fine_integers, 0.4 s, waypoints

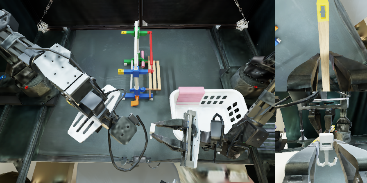R -269 -42 236, 17 96 24, 98 -18 2, 22. L -237 115 208, 3 1 -100, -84 54 -2, 13. Camera -399 -5 674, 50 2 -87, 1 -100 -2
-26879,-4190,23584,-11333,-9728,-14679,2155,-23724,11469,20807,-14891,27289,-117,1258

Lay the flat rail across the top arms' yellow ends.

-26946,-4250,24853,-11224,-9421,-14604,0,-24716,8790,23663,-17847,25805,-143,0
